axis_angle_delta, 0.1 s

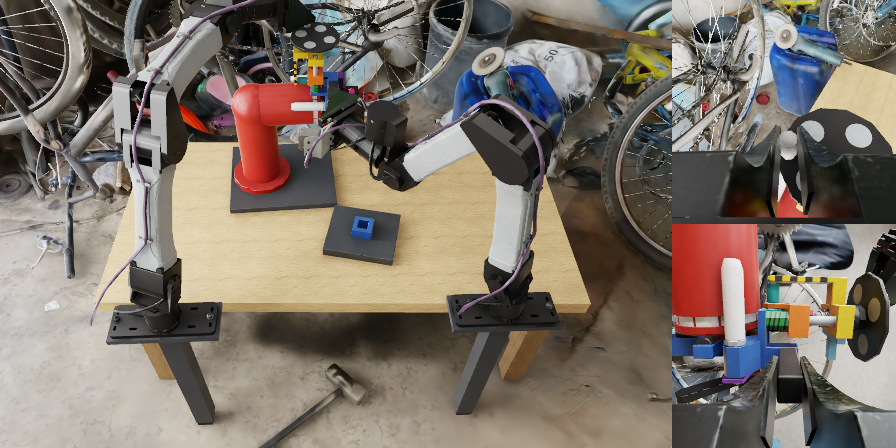R 384 -6 704, 76 64 8, -9 -2 100, 19. L 493 38 830, 49 -86 -13, -87 -48 -6, 14. Camera -578 26 1402, 66 -3 -75, -4 -100 0

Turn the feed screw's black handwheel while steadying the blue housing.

right position: 0.0 0.3 0.0; rotation: -0.42 0.77 0.47 2.1; gripper: 0.0
left position: 0.0 -0.8 -0.6; rotation: -0.17 0.35 -0.92 2.9; gripper: 0.0
